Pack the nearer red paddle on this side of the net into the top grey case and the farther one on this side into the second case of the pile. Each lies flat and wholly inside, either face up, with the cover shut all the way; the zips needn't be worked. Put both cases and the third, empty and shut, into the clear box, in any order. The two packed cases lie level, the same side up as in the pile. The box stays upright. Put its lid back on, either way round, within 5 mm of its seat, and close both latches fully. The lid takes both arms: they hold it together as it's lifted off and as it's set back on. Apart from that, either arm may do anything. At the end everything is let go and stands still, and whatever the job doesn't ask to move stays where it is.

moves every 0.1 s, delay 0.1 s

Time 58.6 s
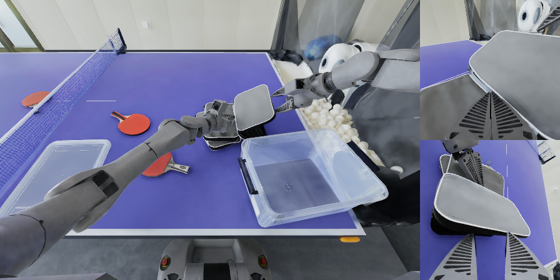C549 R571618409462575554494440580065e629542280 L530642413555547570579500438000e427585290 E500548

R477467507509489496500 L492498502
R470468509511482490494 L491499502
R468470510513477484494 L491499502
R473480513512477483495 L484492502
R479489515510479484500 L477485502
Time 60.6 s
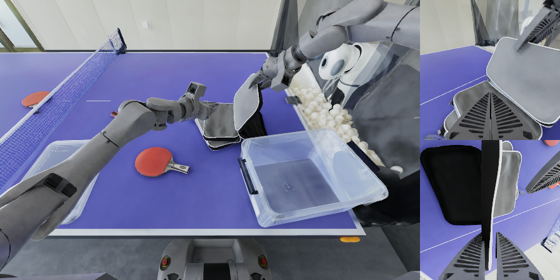C549 R547608422463580548410456504021e609535306 L509621409555546570579500438000e409579282 E500548

R500500501501500499481
R500500500501500500481
R502500500500500500481
hold
hold
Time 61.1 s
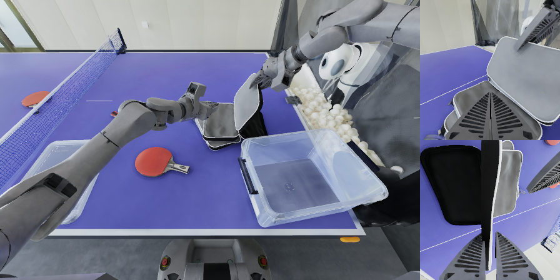C549 R547608422464580548410457503020e610535306 L509621409555546570579500438000e409579282 E500548

hold
hold
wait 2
R498493501 L497494499501500502514
R495487502500501500490 L493488498502500503507
R489472505500503501490 L484472498505500506514
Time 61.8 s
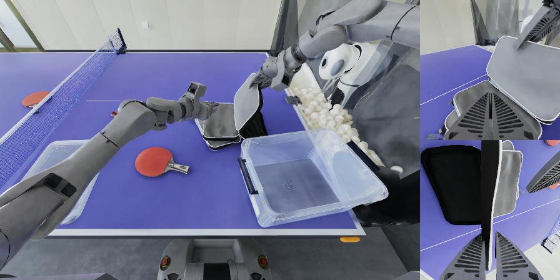C549 R547607422464580548410457503020e609534307 L508621409554547570579502438005e408578282 E500548

R483458507501503502490 L476460497507501509508
R480449510502503502490 L470448493509502512523
R480447510501503501490 L465443492510502514518
R481444509501504504490 L464440491511502515526
R482442506502504507490 L464440490511502515518
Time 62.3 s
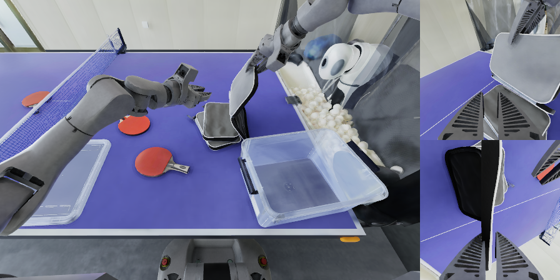C549 R540587426465579550411455508020e606528309 L495599406546547575575525439034e399569280 E500548

R487441503502506510490 L466440489510502515521e478467492
R490439501502506512490e506494495 L467440489510502514513e480464492
R492439502502508514490e506496495 L470440490510502513508
R492448502500509514490 L472442489508502512500
R489449505500510514490 L477450491506501510500
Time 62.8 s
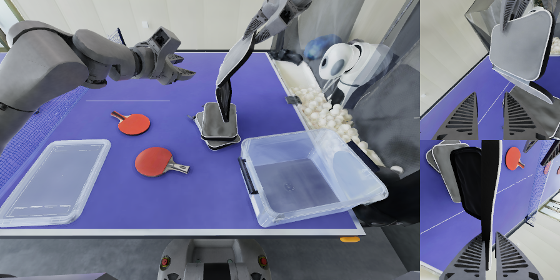C549 R533558427456570556423439516020e606523309 L479570400538544582564551443058e388552276 E500548

R485445509501511515490 L481457493506501508500
R477469516500515511490 L489470495504501505500e491472489
R471493522498518506490 L493481496502501503500e493477491
R464521518498516500490 L497486499
R464540513498513495490e468514520 L501492499
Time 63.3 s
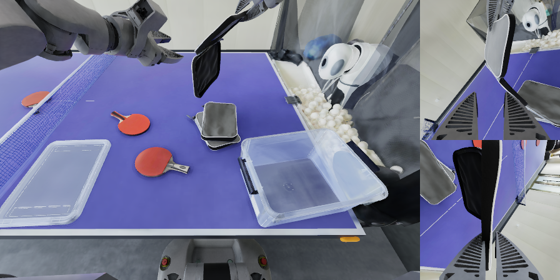C549 R524544435460563567440427533020e603521311 L472556398534543584558561446058e384539272 E500548

R462546506498513492490e462515520 L503497498
R457544500498513493490 L503499498
R457531493500512494490 L503499498
R460519489501511495490 L503499498e498492496
R470510490500507497490 L502498498e498492495
